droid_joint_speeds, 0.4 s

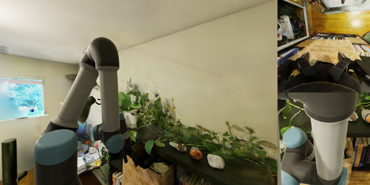R joints -190 -67 153 -189 -103 167, 356 15 -38, 18 -26 -95, 0 96 -26, 85. Camera -78 -440 413, 73 69 -5, 69 -72 3

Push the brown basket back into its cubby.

[-0.05, 0.62, -0.04, -0.77, 0.09, -0.11, 0.00]
